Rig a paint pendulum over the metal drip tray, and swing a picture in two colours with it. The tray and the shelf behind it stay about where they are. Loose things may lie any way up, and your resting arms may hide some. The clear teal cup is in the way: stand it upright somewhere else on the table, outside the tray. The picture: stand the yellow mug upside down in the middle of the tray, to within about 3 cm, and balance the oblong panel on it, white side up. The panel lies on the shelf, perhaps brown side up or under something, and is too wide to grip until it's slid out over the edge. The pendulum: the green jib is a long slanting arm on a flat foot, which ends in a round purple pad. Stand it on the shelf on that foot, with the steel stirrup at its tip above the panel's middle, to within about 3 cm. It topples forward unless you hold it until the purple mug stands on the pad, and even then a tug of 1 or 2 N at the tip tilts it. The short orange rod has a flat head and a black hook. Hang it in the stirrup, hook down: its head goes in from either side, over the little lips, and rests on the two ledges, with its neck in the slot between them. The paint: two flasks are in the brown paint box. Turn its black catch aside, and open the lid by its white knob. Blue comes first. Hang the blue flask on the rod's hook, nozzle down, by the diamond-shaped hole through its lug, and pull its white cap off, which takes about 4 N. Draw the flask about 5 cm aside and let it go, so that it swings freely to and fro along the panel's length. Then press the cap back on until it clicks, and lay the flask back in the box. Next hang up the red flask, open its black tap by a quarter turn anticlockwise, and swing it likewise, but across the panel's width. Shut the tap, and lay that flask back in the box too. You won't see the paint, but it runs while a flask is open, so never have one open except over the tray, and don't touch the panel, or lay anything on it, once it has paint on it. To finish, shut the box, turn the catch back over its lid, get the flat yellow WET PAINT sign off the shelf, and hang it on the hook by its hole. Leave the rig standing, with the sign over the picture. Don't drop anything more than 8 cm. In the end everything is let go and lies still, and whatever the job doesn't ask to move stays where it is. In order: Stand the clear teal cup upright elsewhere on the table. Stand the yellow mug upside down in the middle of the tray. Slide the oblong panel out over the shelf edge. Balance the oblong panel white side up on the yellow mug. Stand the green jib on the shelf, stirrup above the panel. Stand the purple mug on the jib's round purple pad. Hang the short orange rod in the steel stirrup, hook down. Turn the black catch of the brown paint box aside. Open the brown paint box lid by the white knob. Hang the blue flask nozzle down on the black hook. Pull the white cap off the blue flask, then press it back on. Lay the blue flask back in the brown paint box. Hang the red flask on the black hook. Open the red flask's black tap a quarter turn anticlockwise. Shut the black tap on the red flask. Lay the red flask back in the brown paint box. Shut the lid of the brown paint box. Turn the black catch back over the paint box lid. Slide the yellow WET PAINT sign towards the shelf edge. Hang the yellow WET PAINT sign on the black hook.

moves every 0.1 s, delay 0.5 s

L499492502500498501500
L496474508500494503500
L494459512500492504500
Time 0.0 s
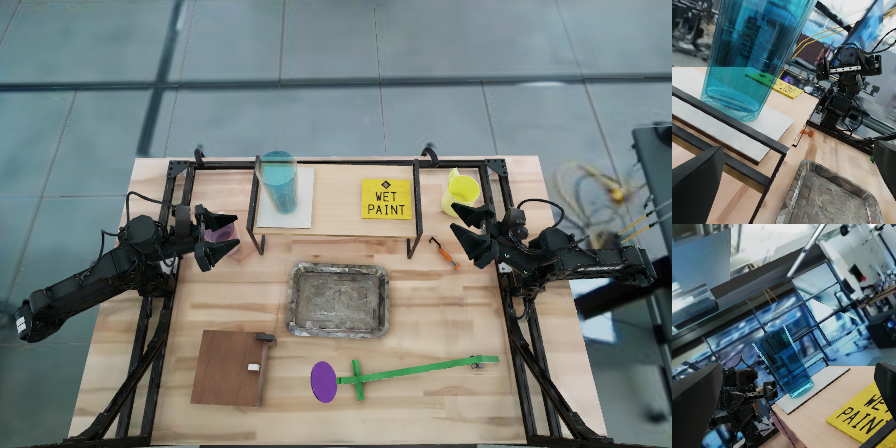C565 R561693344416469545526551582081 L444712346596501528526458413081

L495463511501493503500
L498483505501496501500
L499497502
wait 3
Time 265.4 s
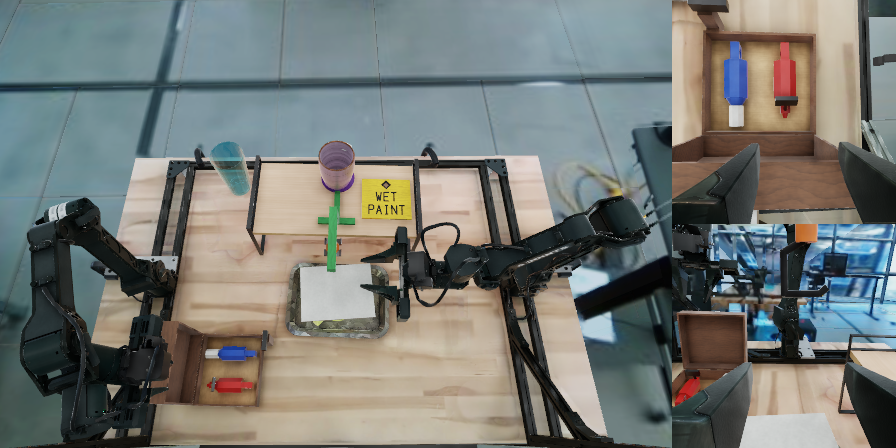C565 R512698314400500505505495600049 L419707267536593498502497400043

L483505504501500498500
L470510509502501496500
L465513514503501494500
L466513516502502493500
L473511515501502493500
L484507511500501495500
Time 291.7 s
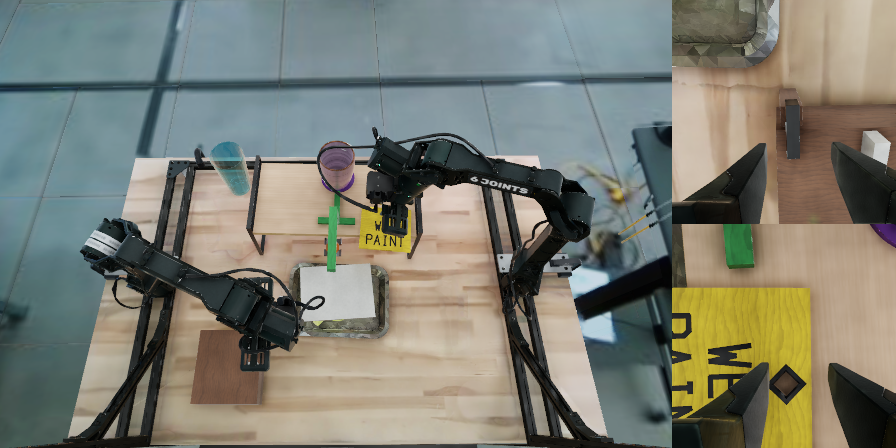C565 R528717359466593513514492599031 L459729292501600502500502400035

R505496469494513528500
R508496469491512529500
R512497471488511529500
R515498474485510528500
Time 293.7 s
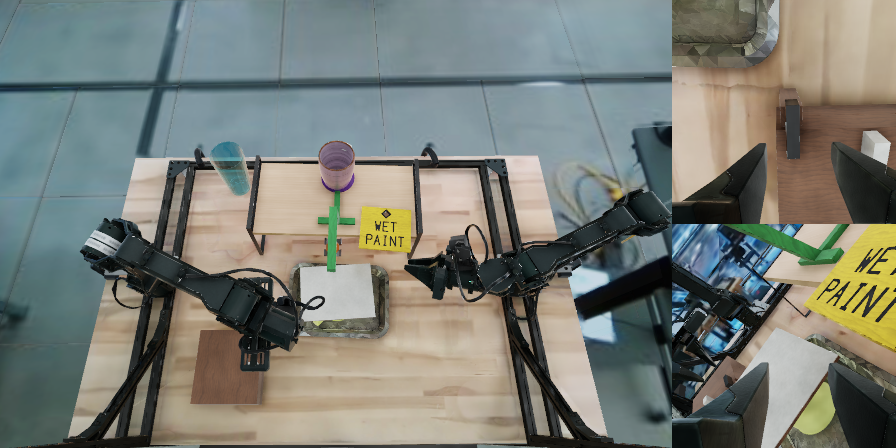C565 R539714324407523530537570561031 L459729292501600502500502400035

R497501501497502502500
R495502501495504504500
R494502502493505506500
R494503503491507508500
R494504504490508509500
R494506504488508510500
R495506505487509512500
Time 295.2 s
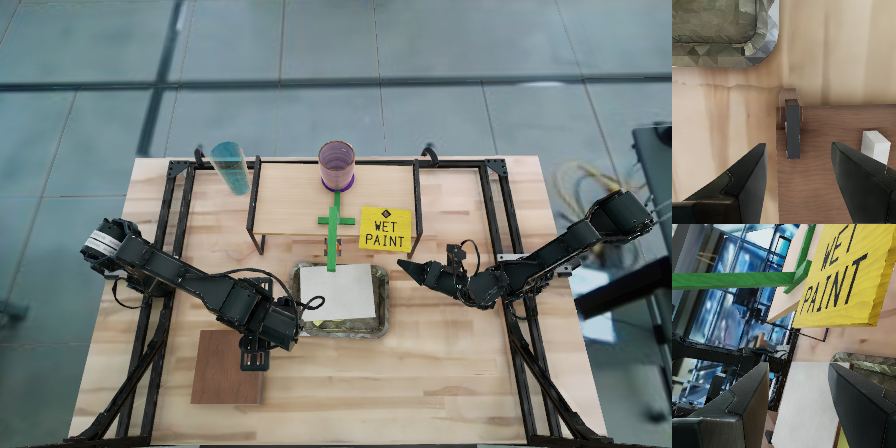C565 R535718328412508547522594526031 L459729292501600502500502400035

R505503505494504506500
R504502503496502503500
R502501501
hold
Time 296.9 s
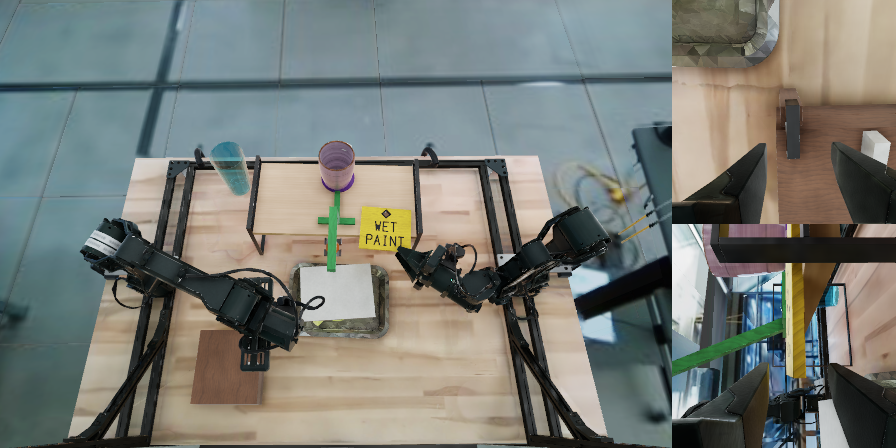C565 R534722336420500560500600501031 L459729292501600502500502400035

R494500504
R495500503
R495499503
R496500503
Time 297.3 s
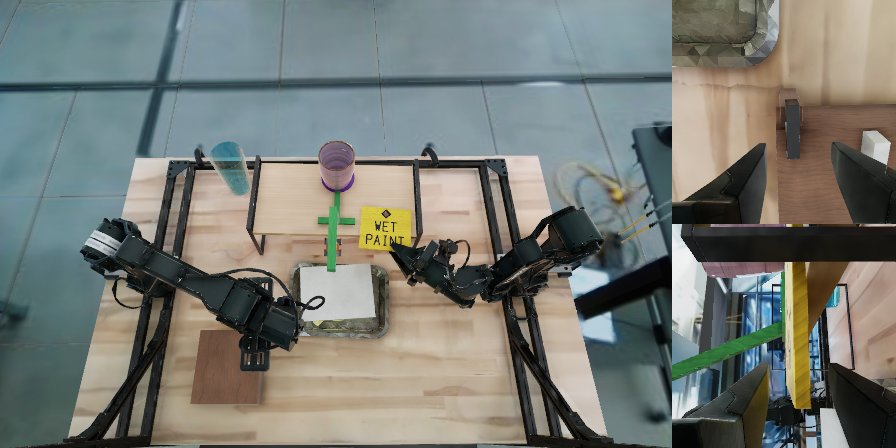C565 R531722338420500560500600500031 L459729292501600502500502400035

R498500501500500500469
R499500500500500500469
R499500500500500500481
hold
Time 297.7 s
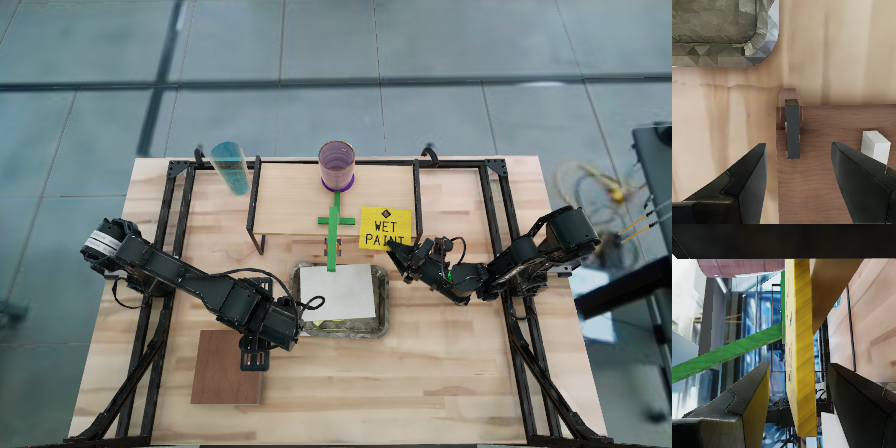C565 R529722340420500560500600500031 L459729292501600502500502400035

hold
hold
R500495500
R500489500
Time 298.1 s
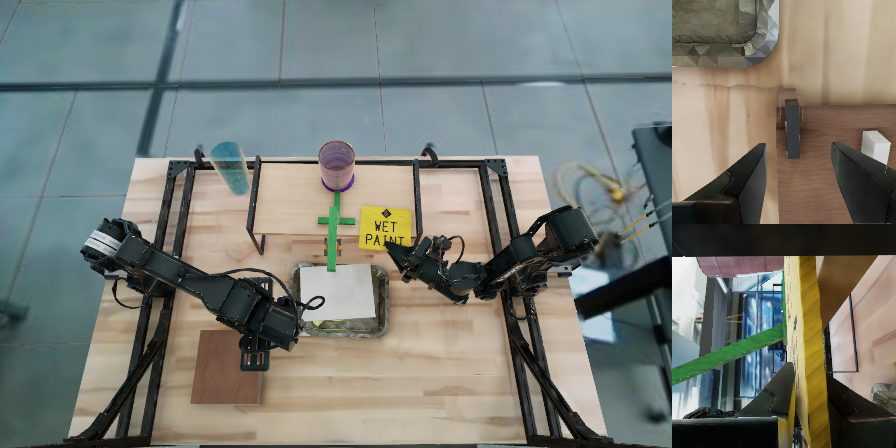C565 R528722340420499559499600500005 L459729292501600502500502400035

R501484500
R500490500
R500496500
R500498500
R500498500
hold
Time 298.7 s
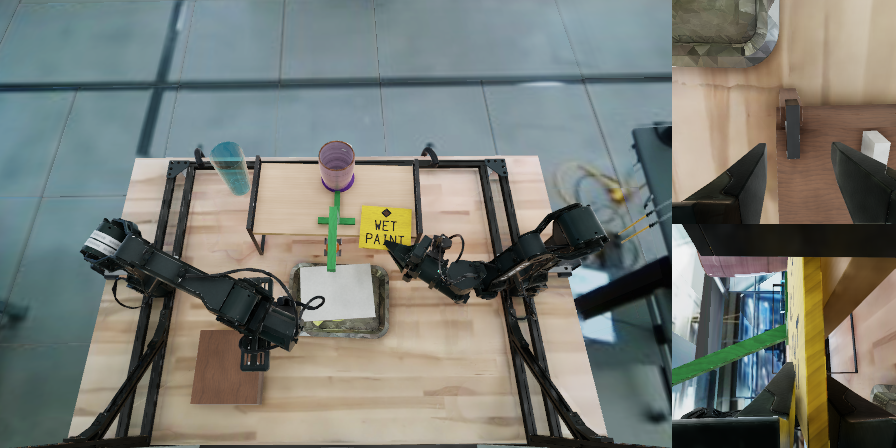C565 R528720340420501560501600501005 L459729292501600502500502400035

hold
R500498499501499500496
R499498497504499497496
R498498494508498495496
R497497492513497492496
R496497490516496491496
R496496488518496489496
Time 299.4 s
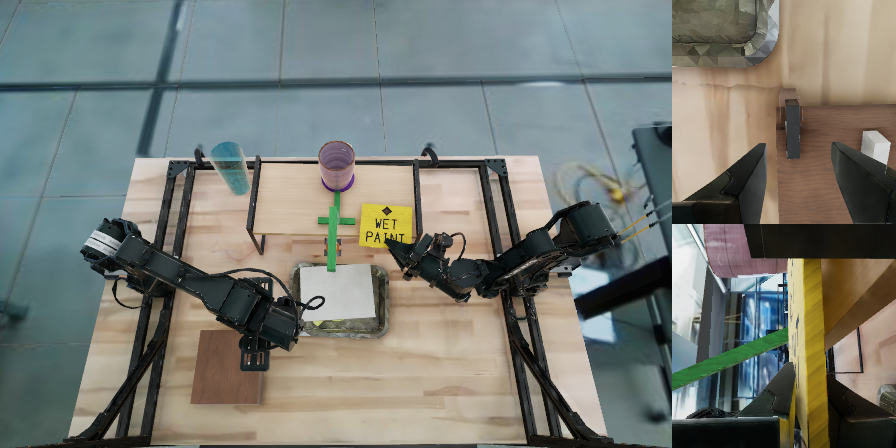C565 R528718340420500559501600500005 L459729292501600502500502400035

R496496486520495489496
R496495486521495489496
R496495486522495489496
R496495486522495489496
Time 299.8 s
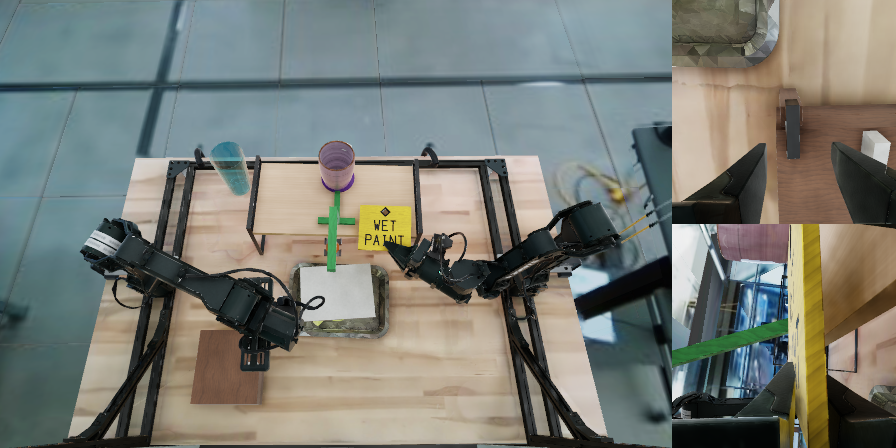C565 R527717338418499557508599513005 L459729292501600502500502400035

R497496487521496490496
R497496488519496492496
R498497490515497494496
R498497492511498496496
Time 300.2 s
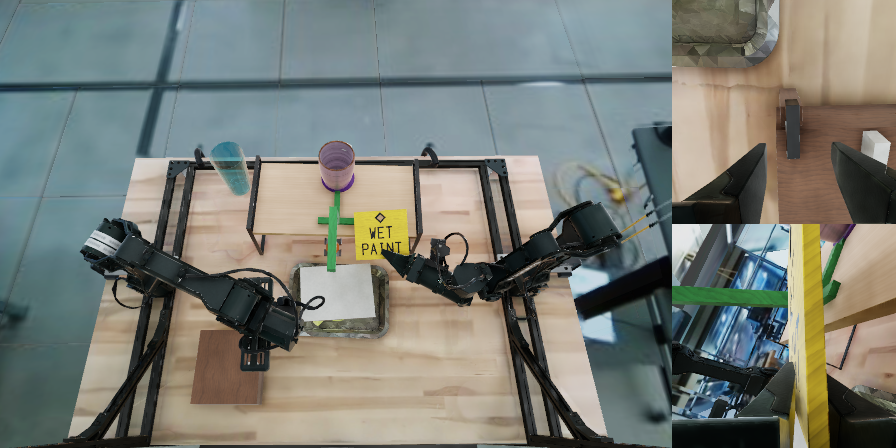C565 R525716332413498550521589541005 L459729292501600502500502400035

R499498496507499498496
R500499499503500499496
hold
hold
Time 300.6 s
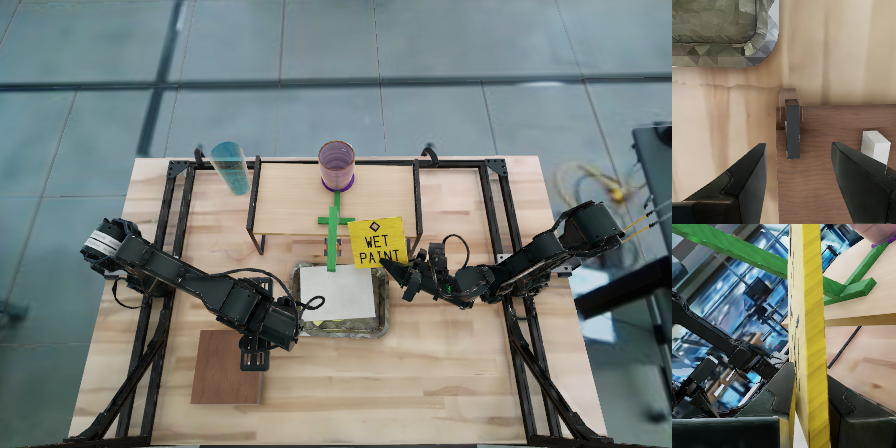C565 R524715327410497543529571565005 L459729292501600502500502400035

hold
hold
hold
hold
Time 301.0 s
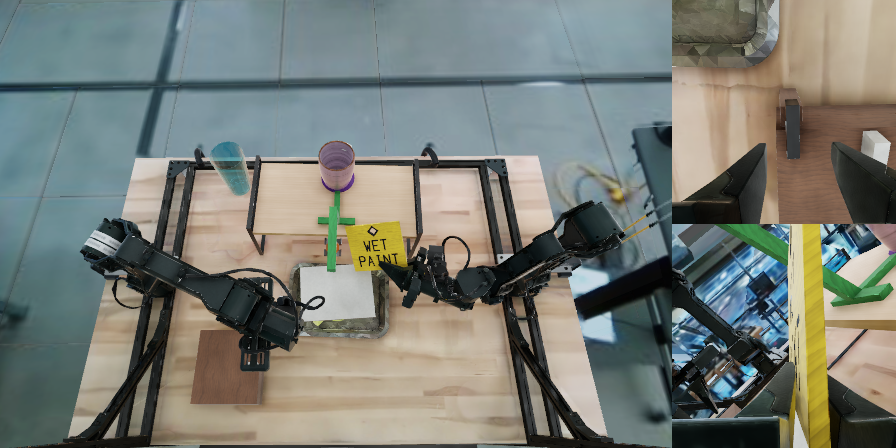C565 R524714325409496541529564571005 L459729292501600502500502400035

R498499499502499499496
R491496498508496498496
R484492496516493496496
R478489494523491495496
R475486495527491495496
R475485495530490496496
R476485496530490498496
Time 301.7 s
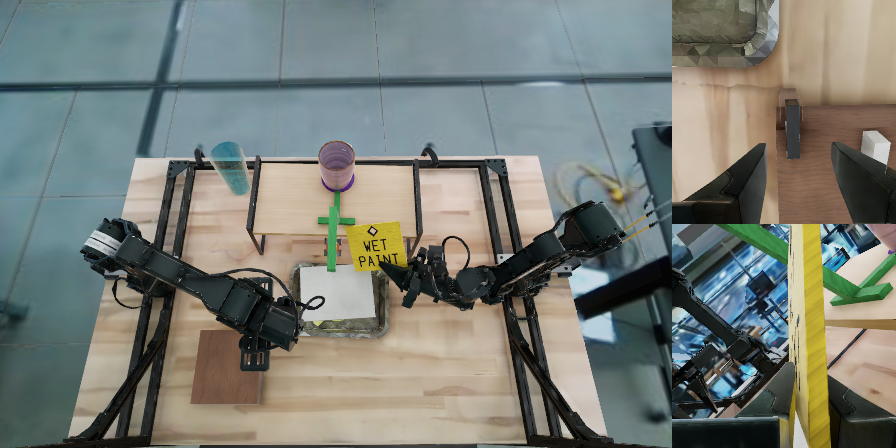C565 R523714325409496540529563572005 L459729292501600502500502400035

R480486497528491499496
R485489498522493500496
R491492499514496500496
R496497499506499500496
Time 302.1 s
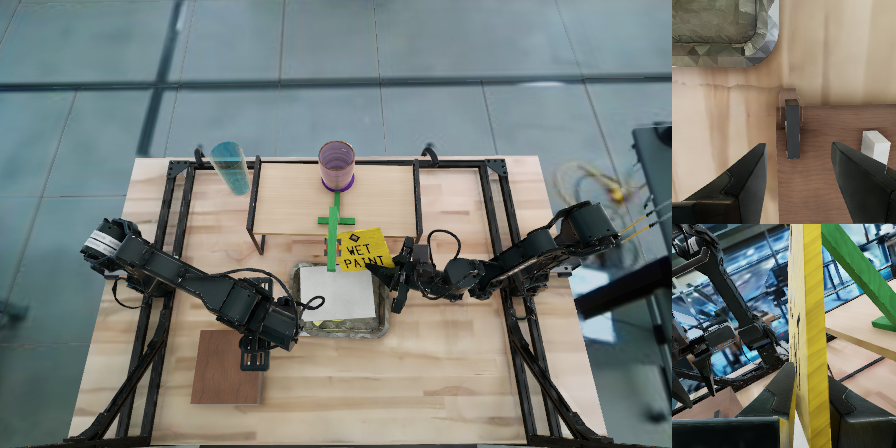C565 R514710323404493526522536591005 L459729292501600502500502400035

hold
hold
hold
hold
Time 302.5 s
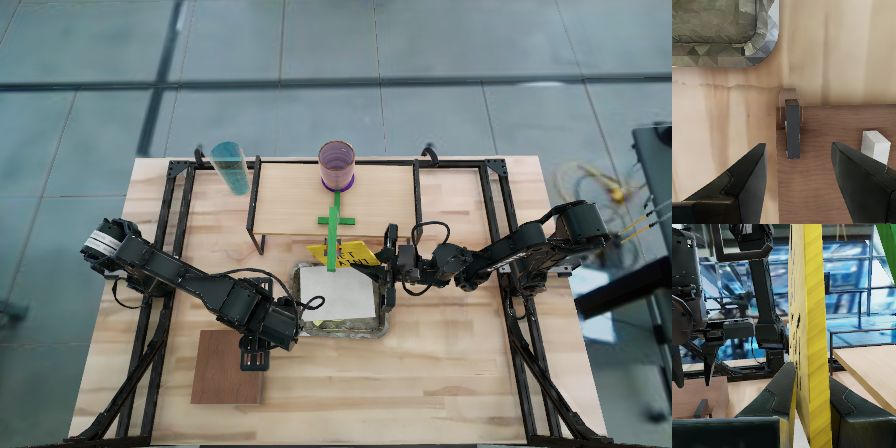C565 R507705323401488511510503599005 L459729292501600502500502400035

hold
R500501498
R500504495
R500505496
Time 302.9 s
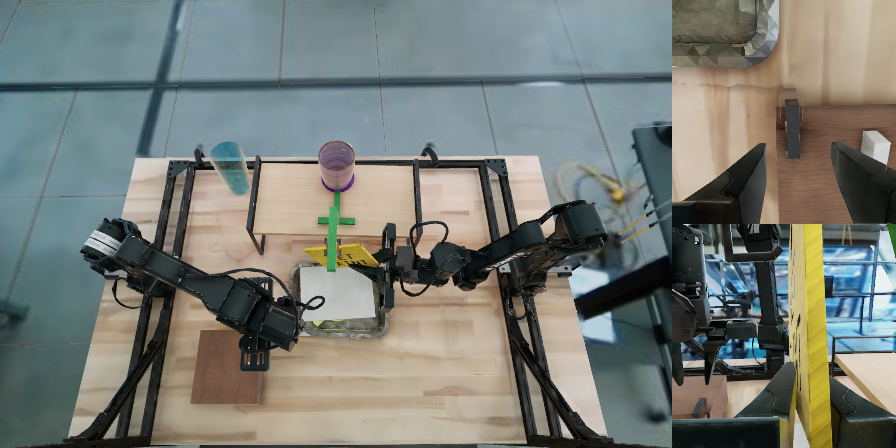C565 R507705322401488510510499600005 L459729292501600502500502400035

R500503495
R499503495
R499502495
R499501495
R500502495
R500502496
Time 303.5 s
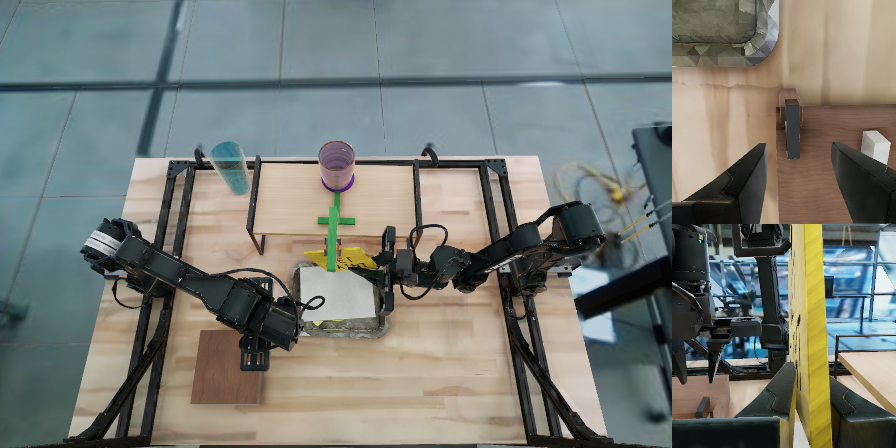C565 R506706321401488510510500600005 L459729292501600502500502400035

R500501497
R500501496
R500501496
R499501496
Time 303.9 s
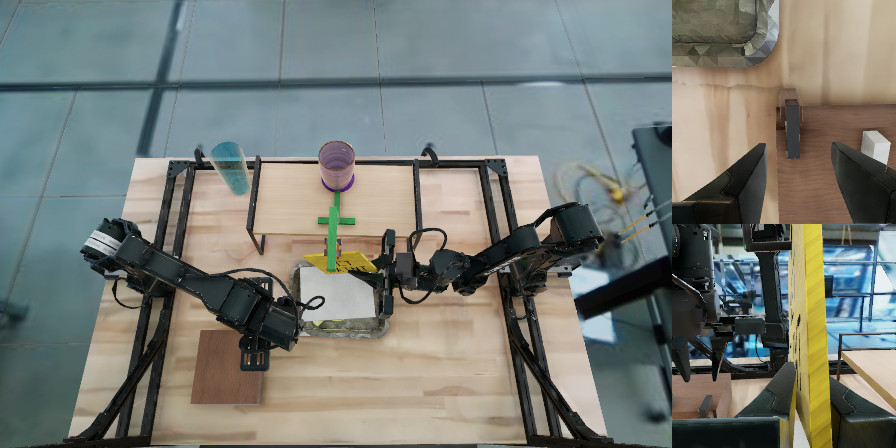C565 R506706319401488510510499600005 L459729292501600502500502400035

R499501496
R499501495
R500503496
R500502497
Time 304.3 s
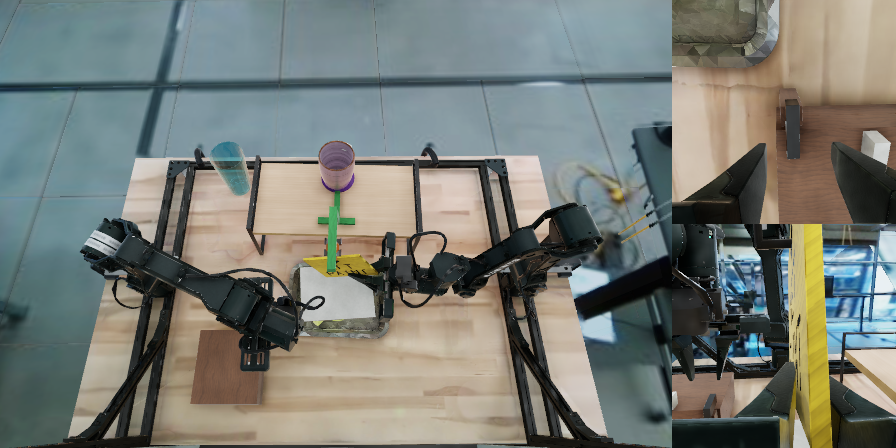C565 R506707317401488510510499600005 L459729292501600502500502400035

R500501498
hold
hold
hold
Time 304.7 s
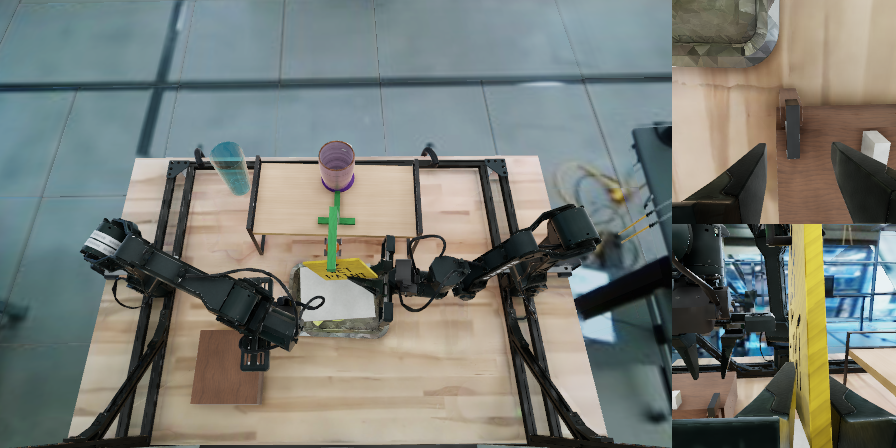C565 R506707316401488510510499600005 L459729292501600502500502400035

hold
R500500500499500500536
R500500500499500500536
R500500499500500500528
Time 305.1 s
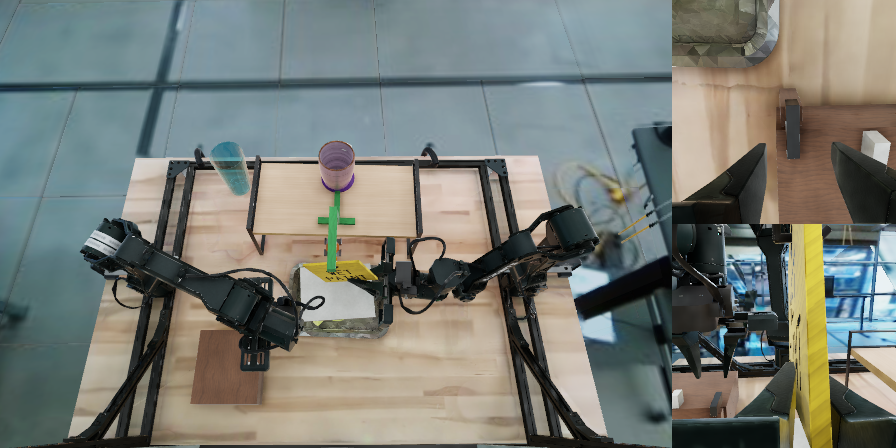C565 R506708315401488510510499600005 L459729292501600502500502400035

R500501499500499500509
hold
hold
hold
hold
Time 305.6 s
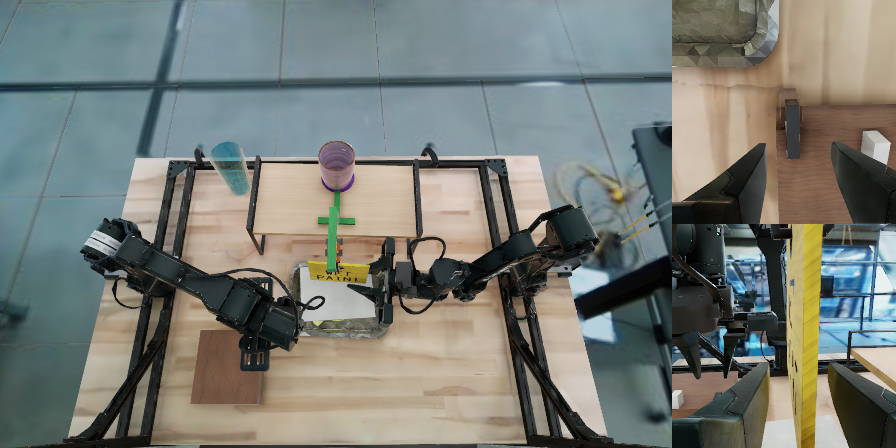C565 R506708315401488510510500599034 L459729292501600502500502400035

hold
R506500500
R511500499500500499500
R513499499
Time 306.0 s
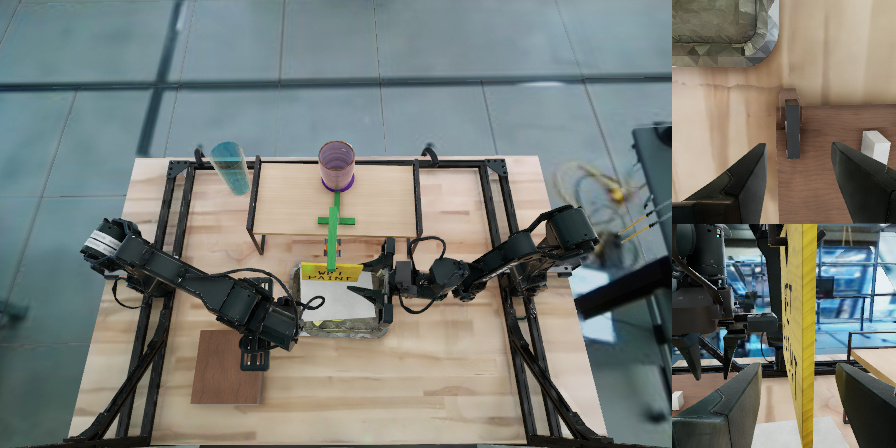C565 R506707315401487510510500600039 L459729292501600502500502400035

R511499499
R511499499500501499500
R510499499
R509499500
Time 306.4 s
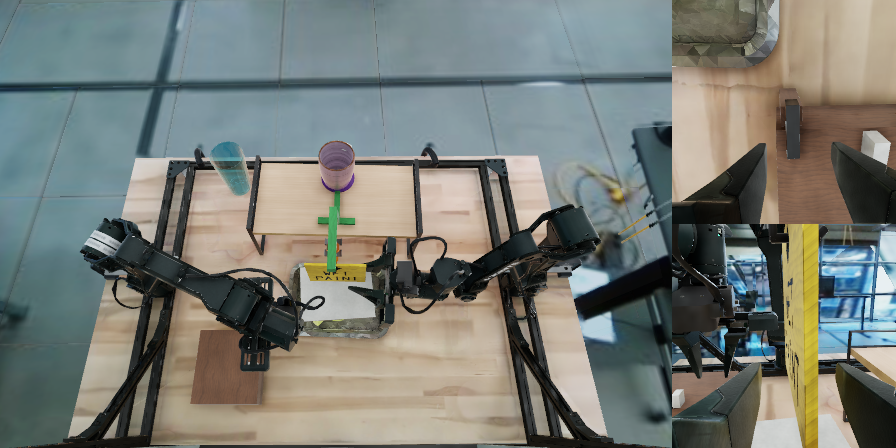C565 R507708315401488509509500600039 L459729292501600502500502400035

R508499500
R508499499500500499500
R507500499
R505500500
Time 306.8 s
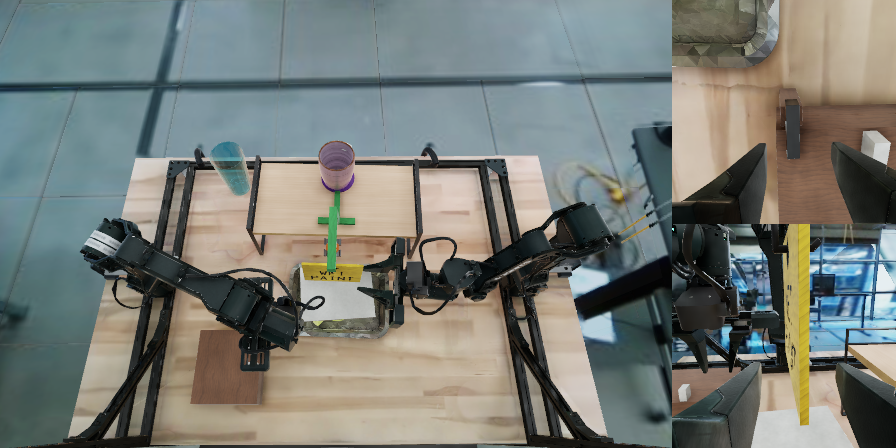C565 R512707314401489509510500600039 L459729292501600502500502400035

R504499500
R504499500
R505500500
R505500499
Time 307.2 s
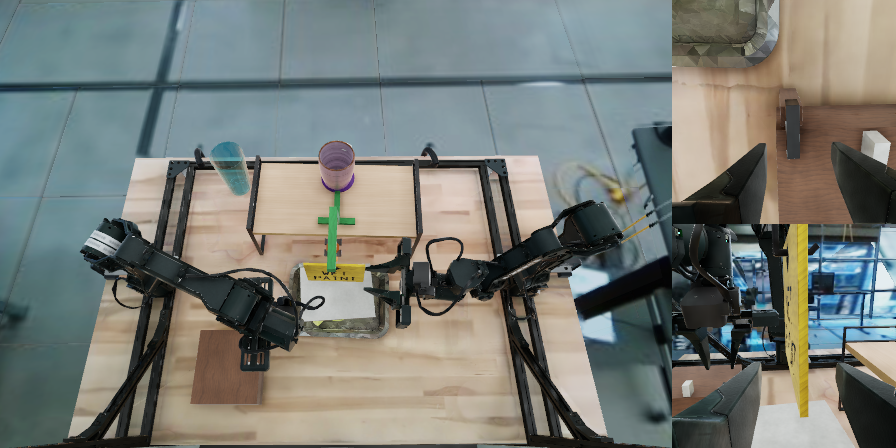C565 R515707314401490510510499600039 L459729292501600502500502400035

R505499499
R504499500500500499500
R504500500
R504500500
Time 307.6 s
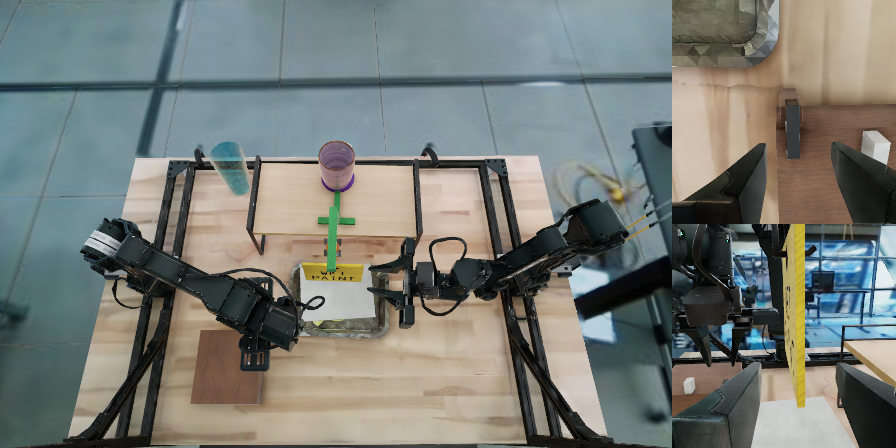C565 R516707314401490510510499600039 L459729292501600502500502400035

R505499500
R505500500
R504499500
R504500500
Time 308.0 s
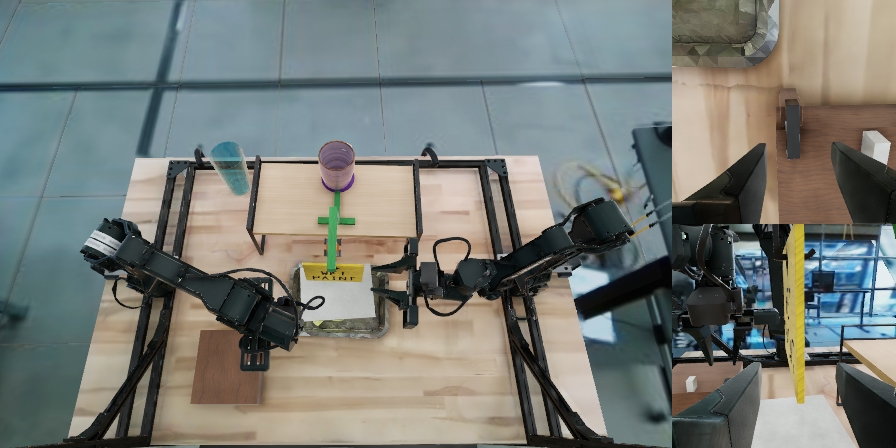C565 R518706314401491509510499600039 L459729292501600502500502400035

R502500500
R501500500
hold
hold
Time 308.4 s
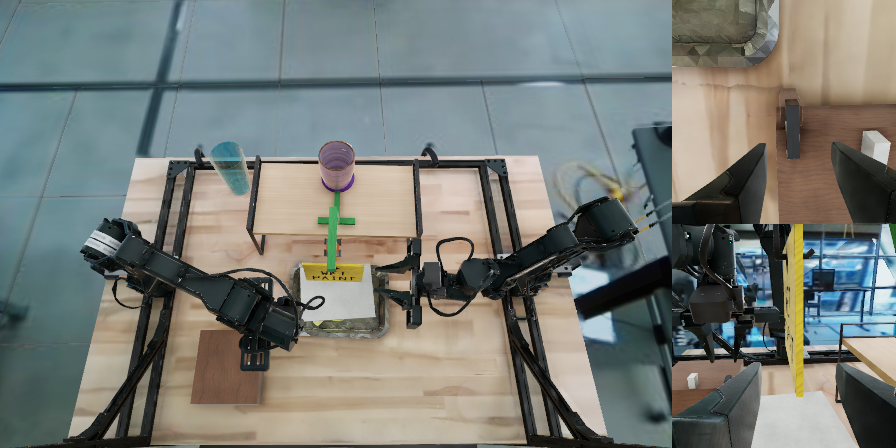C565 R520706313401491509509499600039 L459729292501600502500502400035

hold
hold
hold
hold
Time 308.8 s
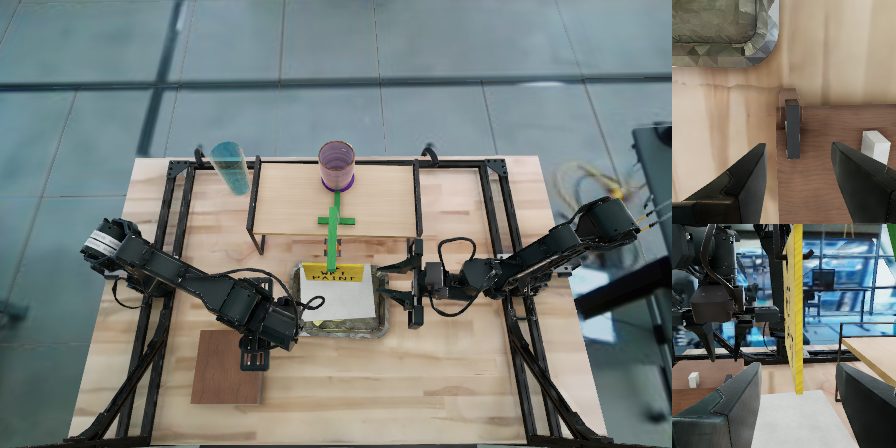C565 R521706313401491509509499600039 L459729292501600502500502400035

hold
hold
hold
hold
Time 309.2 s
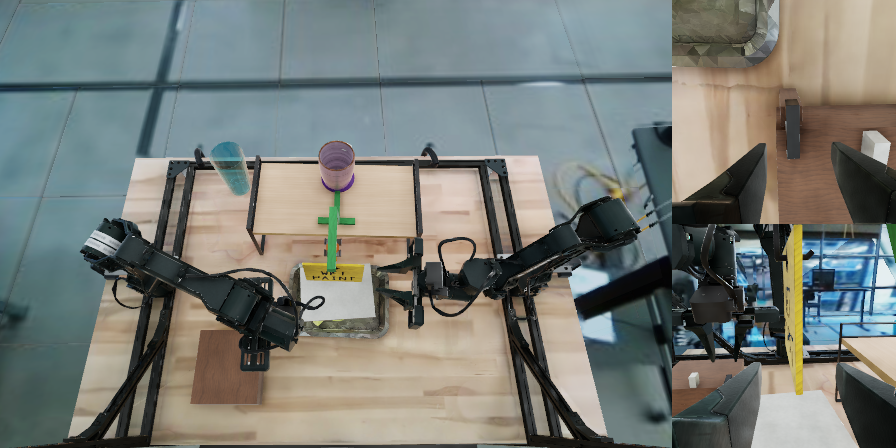C565 R521706313401491509509499600039 L459729292501600502500502400035

hold
hold
hold
hold
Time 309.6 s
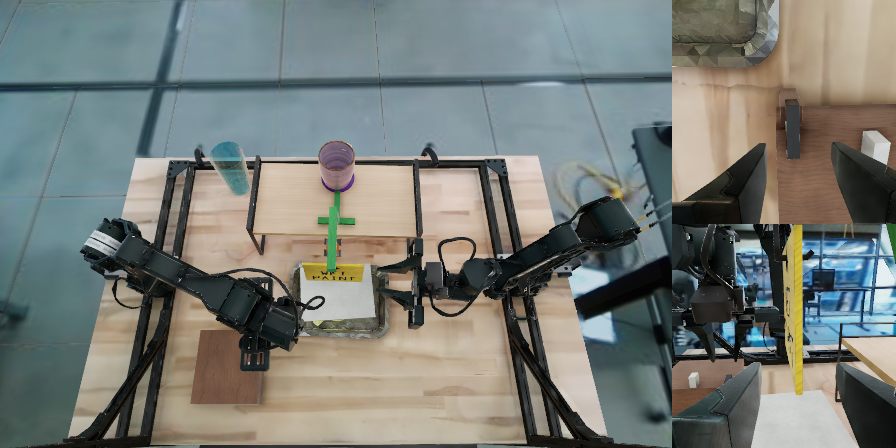C565 R521706313401491509509499600039 L459729292501600502500502400035

hold
hold
hold
hold
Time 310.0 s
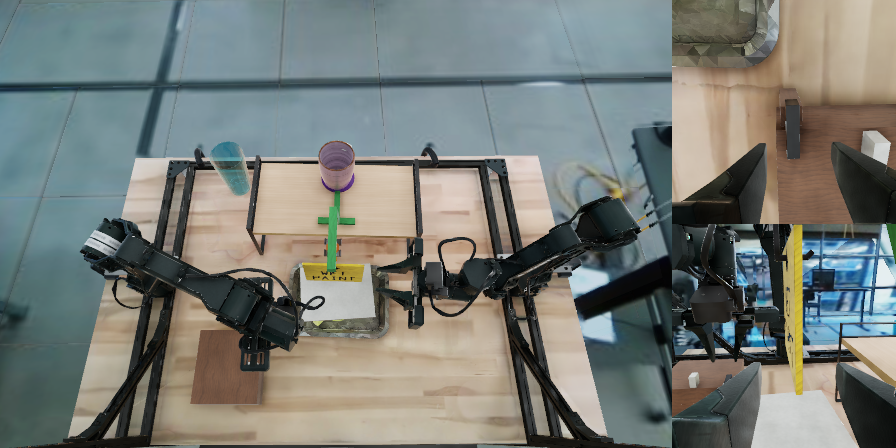C565 R521706313401491509509499600039 L459729292501600502500502400035

done
